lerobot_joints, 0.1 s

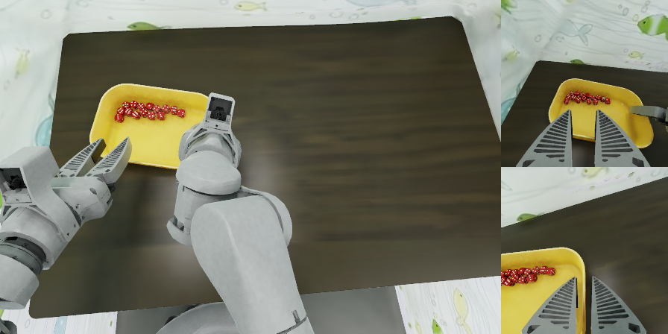R joints -9 19 -9 -46 31 -43 -38, 739 32 35, 60 8 -80, -13 -97 -19, 24. L joints 44 -4 -4 -114 -4 69 -2, 671 204 107, 79 -9 -61, 0 -99 15, 42. Base. Camera 475 -38 637, 29 -1 -96, 1 -100 2
{"right_j1.pos": -8.6, "right_j2.pos": 19.1, "right_j3.pos": -8.9, "right_j4.pos": -46.5, "right_j5.pos": 31.4, "right_j6.pos": -43.1, "right_j7.pos": -37.6, "right_grip.pos": 20, "left_j1.pos": 43.7, "left_j2.pos": -3.9, "left_j3.pos": -4.1, "left_j4.pos": -114.4, "left_j5.pos": -3.7, "left_j6.pos": 68.6, "left_j7.pos": -2.2, "left_grip.pos": 35, "forward.pos": 0.0, "left.pos": 0.0, "turn_left.pos": 0.0}

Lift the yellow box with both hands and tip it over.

{"right_j1.pos": -8.6, "right_j2.pos": 19.1, "right_j3.pos": -8.9, "right_j4.pos": -46.5, "right_j5.pos": 31.4, "right_j6.pos": -43.1, "right_j7.pos": -37.6, "right_grip.pos": 0, "left_j1.pos": 43.7, "left_j2.pos": -3.9, "left_j3.pos": -4.1, "left_j4.pos": -114.4, "left_j5.pos": -3.7, "left_j6.pos": 68.6, "left_j7.pos": -2.2, "left_grip.pos": 36, "forward.pos": -0.1, "left.pos": 0.0, "turn_left.pos": 0.0}
